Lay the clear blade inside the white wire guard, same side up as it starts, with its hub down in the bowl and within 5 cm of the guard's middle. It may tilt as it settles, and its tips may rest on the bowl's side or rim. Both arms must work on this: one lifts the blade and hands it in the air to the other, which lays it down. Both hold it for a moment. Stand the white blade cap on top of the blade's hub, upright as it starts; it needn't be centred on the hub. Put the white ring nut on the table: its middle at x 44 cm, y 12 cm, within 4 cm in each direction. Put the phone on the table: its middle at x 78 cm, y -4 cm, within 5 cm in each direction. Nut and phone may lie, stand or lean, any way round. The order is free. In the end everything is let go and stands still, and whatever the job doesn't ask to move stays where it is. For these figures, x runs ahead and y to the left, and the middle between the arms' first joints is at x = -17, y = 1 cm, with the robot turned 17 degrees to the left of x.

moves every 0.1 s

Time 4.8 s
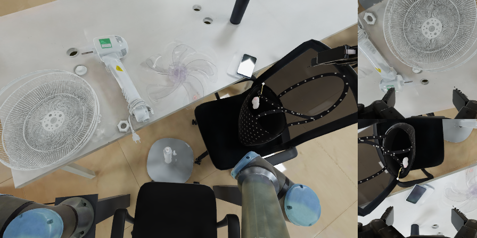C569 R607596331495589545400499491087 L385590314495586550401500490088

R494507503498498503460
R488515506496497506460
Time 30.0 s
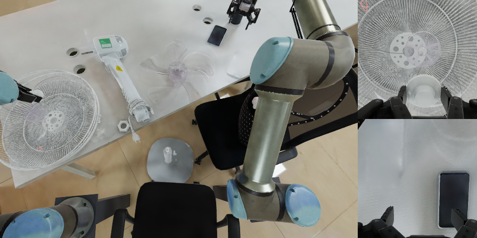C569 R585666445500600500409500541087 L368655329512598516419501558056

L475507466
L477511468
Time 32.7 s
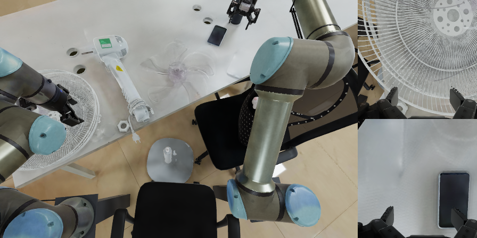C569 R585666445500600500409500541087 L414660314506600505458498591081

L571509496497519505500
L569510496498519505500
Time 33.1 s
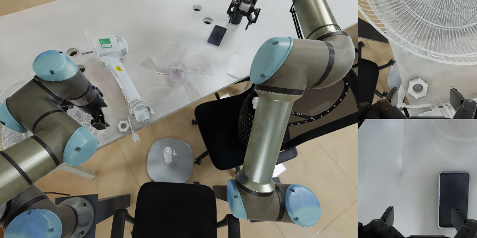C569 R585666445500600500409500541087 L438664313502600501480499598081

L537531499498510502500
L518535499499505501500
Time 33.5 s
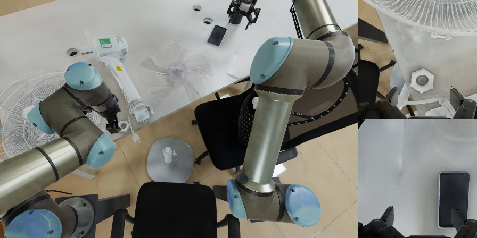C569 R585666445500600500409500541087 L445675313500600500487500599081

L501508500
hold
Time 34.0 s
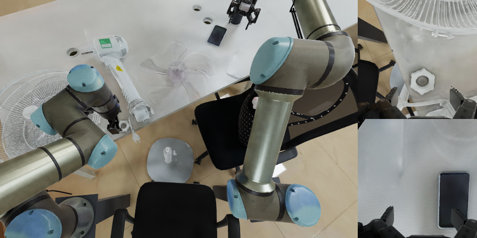C569 R585666445500600500409500541087 L445677313500600500487500599081

L500526501
L500530501
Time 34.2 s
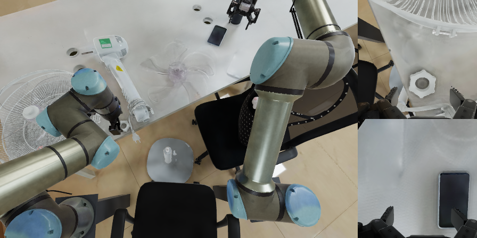C569 R585666445500600500409500541087 L446682313500600500487500599081

L500527500
L500522500
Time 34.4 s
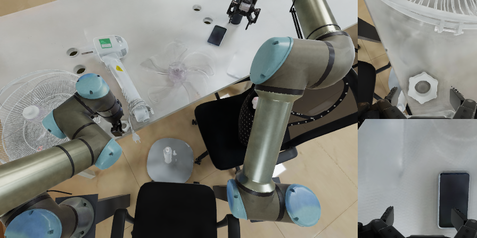C569 R585666445500600500409500541087 L446687313500600500487500599081

L500518500
L500518500
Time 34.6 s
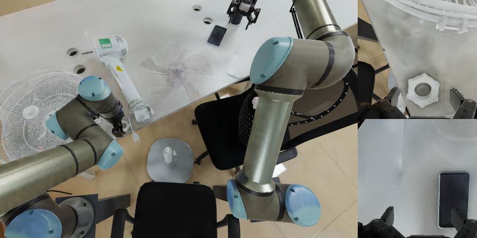C569 R585666445500600500409500541087 L446690313500600500487500599081

L499512500500500501488
L500506500500500501488
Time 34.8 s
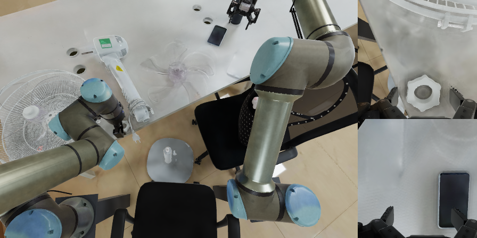C569 R585666445500600500409500541087 L445692313500600500487500599074

L500502500500500500460
L500501500500500500460
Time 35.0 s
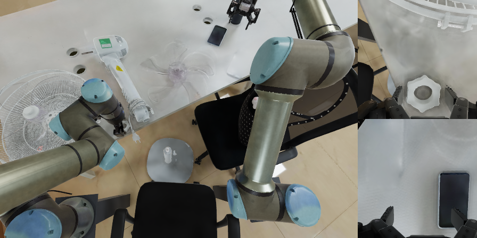C569 R585666445500600500409500541087 L446692313500600500487500599060

L500501500500500500460
L499500500500500500460
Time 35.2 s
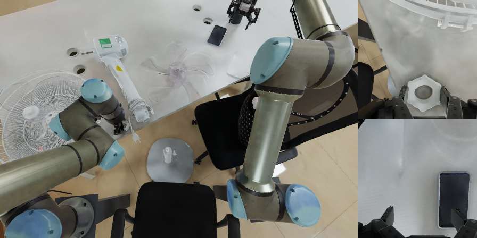C569 R585666445500600500409500541087 L445692313500600500487500599053

L500500500500500500460
L500500499500500500460
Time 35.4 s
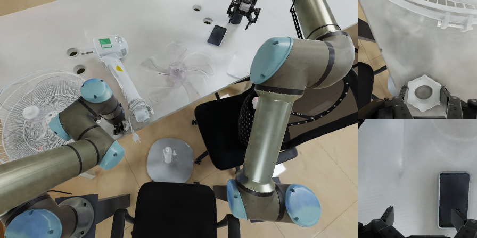C569 R585666445500600500409500541087 L445692313500600500487500599053

hold
L500489500
L500477500
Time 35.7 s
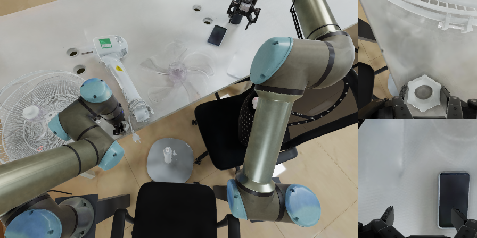C569 R585666445500600500409500541087 L445690313500600500487500599053

L501457501
L500446500
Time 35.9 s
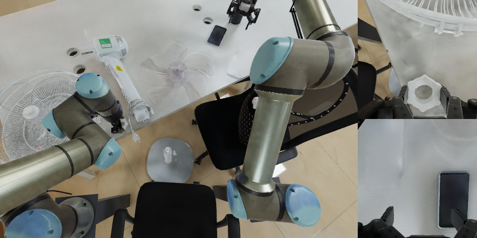C569 R585666445500600500409500541087 L445683313500600500487500599053

L501449501
L500460501
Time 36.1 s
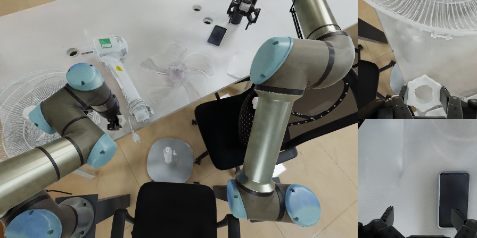C569 R585666445500600500409500541087 L445673313500600500487500599053

L500480501
L500490500
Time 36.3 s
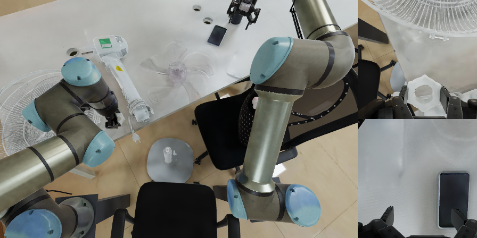C569 R585666445500600500409500541087 L445670313500600500487500599053

hold
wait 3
L507496508
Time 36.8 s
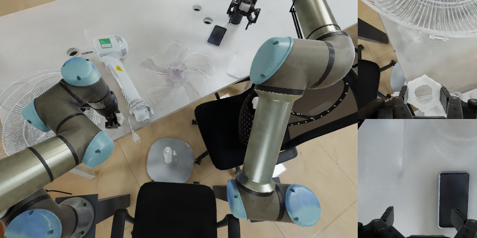C569 R585666445500600500409500541087 L445669313500600500487500599053

L514493515
L528487530
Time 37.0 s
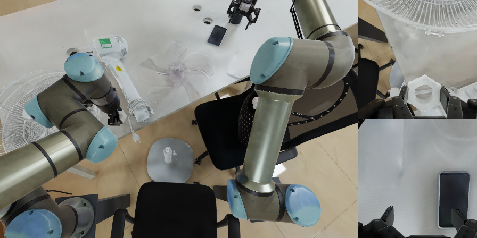C569 R585666445500600500409500541087 L448668317500600500487500599053

L536485538
L545484549
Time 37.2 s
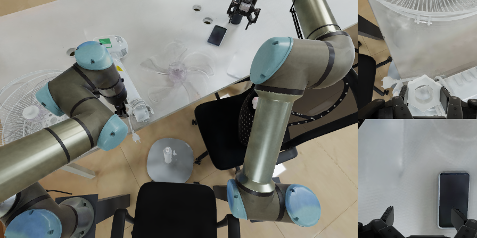C569 R585666445500600500409500541087 L455665324500600500487500599053

L548486552
L550490555
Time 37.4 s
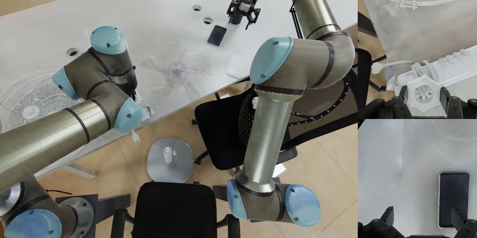C569 R585666445500600500409500541087 L464662334500600500487500599053

L550493555
L550498555
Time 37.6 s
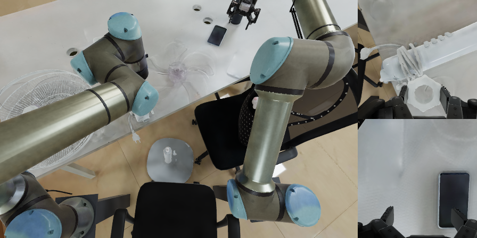C569 R585666445500600500409500541087 L473661344500600500487500599053

L551501555
L551507554
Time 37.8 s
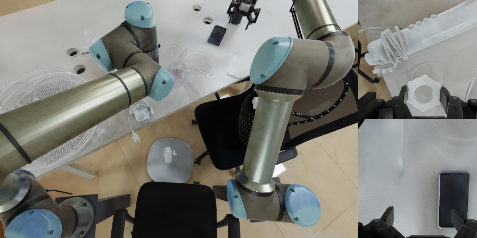C569 R585666445500600500409500541087 L482661354500600500487500599053

L551511554
L548521552
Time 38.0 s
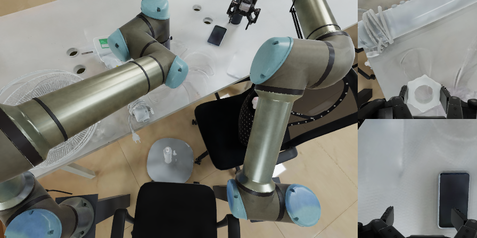C569 R585666445500600500409500541087 L491663364500600500487500599053

L547528551
L542539547
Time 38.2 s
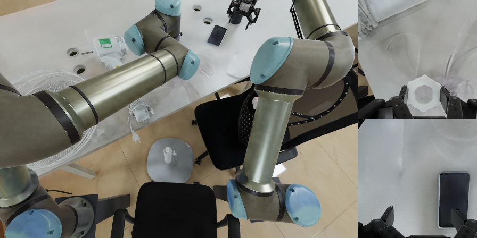C569 R585666445500600500409500541087 L499668373500600500487500599053

L540544543
L527547529
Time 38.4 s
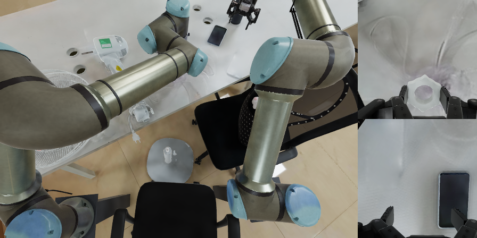C569 R585666445500600500409500541087 L506676380500600500487500599053

L518545519
L506536507
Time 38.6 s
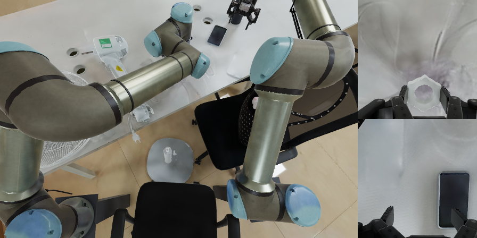C569 R585666445500600500409500541087 L509684383500600500487500599053

L503528504
L500519500
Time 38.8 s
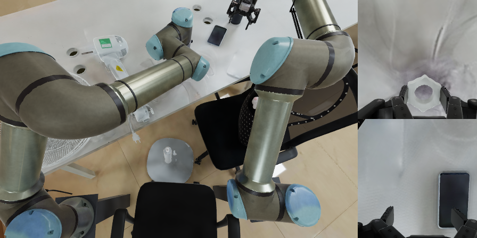C569 R585666445500600500409500541087 L509688384500600500487500599053

L500517500
L500510500500500500528
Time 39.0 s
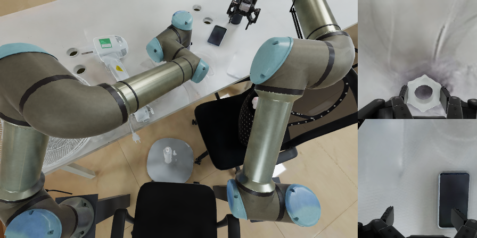C569 R585666445500600500409500541087 L509690384500600500487500599053

L500505500500500500528
L500494500500500500528
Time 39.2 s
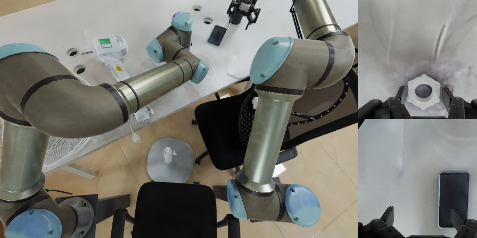C569 R585666445500600500409500541087 L509691383500600500487500599065

L500485500500500500521
L500468500500500500509
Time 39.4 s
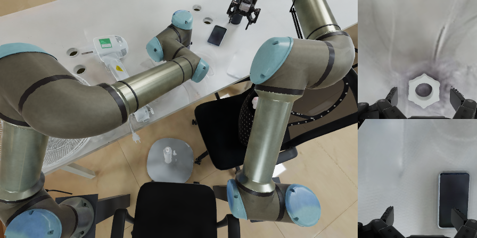C569 R585666445500600500409500541087 L509688383500600500487500599081

L501456500
L501449501
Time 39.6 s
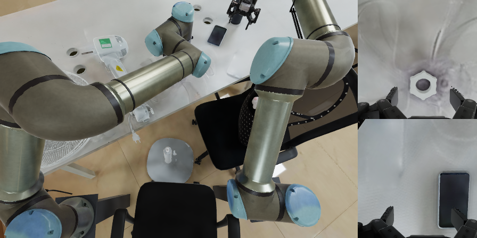C569 R585666445500600500409500541087 L509680383500600500487500599081

L501449501
L501458501
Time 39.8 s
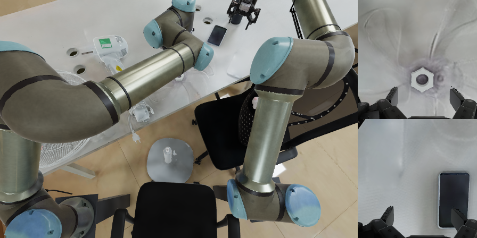C569 R585666445500600500409500541087 L509671383500600500487500599081

L500468500
L500484500
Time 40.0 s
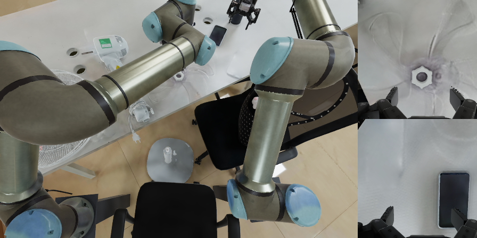C569 R585666445500600500409500541087 L509666383500600500487500599081

L500492500
L501498501
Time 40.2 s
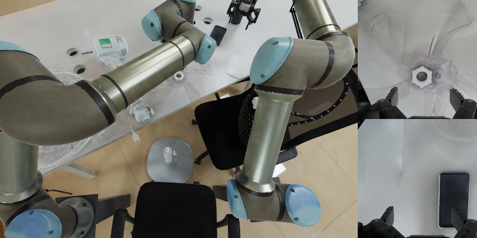C569 R585666445500600500409500541087 L509665383500600500487500599081

hold
hold
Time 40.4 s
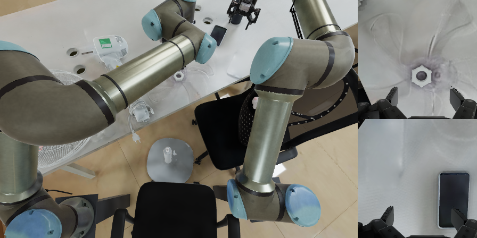C569 R585666445500600500409500541087 L509665383500600500487500599081

hold
hold
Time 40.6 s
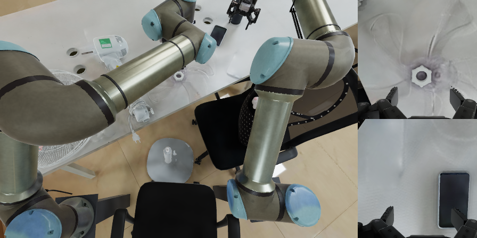C569 R585666445500600500409500541087 L509665383500600500487500599081

hold
hold
